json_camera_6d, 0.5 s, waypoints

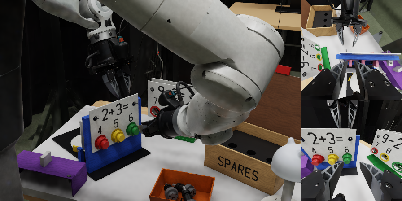R -5 73 1031, -57 11 82, 77 -28 57, 43. L -81 -15 1055, 30 95 7, -73 28 -63, 19. Camera 611, 0 -91 -42
{"right": {"position": [-0.005, 0.073, 1.031], "rotation": [-0.291, -0.954, -0.072, 0.770, -0.278, 0.575], "gripper": 0.043}, "left": {"position": [-0.081, -0.015, 1.055], "rotation": [0.618, -0.137, -0.774, -0.726, 0.279, -0.629], "gripper": 0.019}}

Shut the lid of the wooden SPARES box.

{"right": {"position": [0.058, 0.058, 1.015], "rotation": [-0.219, -0.974, -0.065, 0.893, -0.227, 0.388], "gripper": 0.044}, "left": {"position": [-0.082, -0.032, 1.054], "rotation": [0.620, -0.132, -0.773, -0.723, 0.287, -0.628], "gripper": 0.019}}
